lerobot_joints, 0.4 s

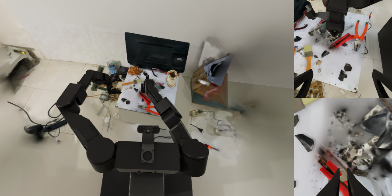R joints -52 -9 41 -42 -33 -29 74, 586 25 50, 19 11 -98, 7 -99 -9, 12. L joints 76 -43 -85 55 58 -70 -15, 526 214 206, 7 -74 -67, -100 -9 0, 99. Camera -149 3 1249, 49 1 -87, 3 -100 1
{"right_j1.pos": -51.6, "right_j2.pos": -9.3, "right_j3.pos": 41.4, "right_j4.pos": -41.6, "right_j5.pos": -33.3, "right_j6.pos": -29.4, "right_j7.pos": 74.2, "right_grip.pos": 12, "left_j1.pos": 76.4, "left_j2.pos": -42.7, "left_j3.pos": -84.9, "left_j4.pos": 55.3, "left_j5.pos": 58.2, "left_j6.pos": -70.3, "left_j7.pos": -14.7, "left_grip.pos": 99}

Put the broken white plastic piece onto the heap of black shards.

{"right_j1.pos": -51.7, "right_j2.pos": -5.0, "right_j3.pos": 42.0, "right_j4.pos": -41.1, "right_j5.pos": -32.8, "right_j6.pos": -19.2, "right_j7.pos": 62.3, "right_grip.pos": 0, "left_j1.pos": 76.4, "left_j2.pos": -42.7, "left_j3.pos": -84.9, "left_j4.pos": 55.3, "left_j5.pos": 58.2, "left_j6.pos": -70.3, "left_j7.pos": -14.7, "left_grip.pos": 100}
